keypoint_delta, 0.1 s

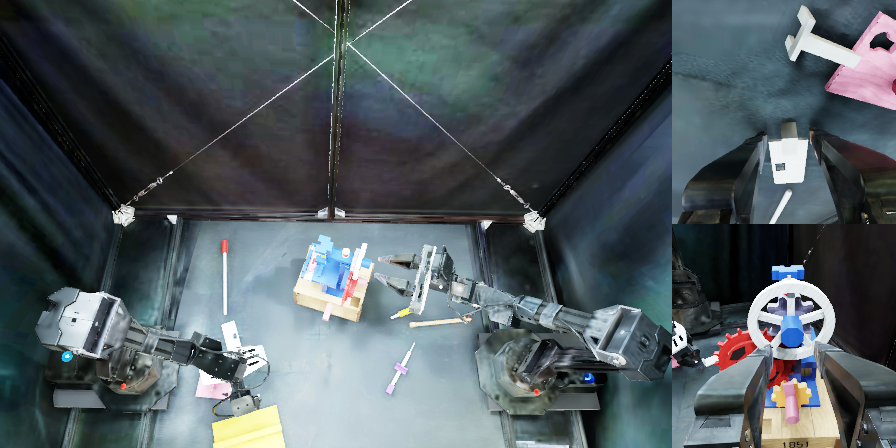R 131 979 392, -96 -1 28, 28 0 96, 31. L -209 1217 241, -9 97 24, -94 -1 -34, 33. Camera 1231, 3 89 45, 100 -3 0

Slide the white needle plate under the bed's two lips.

R500500500499500496501500504 L499501501504500501496500499
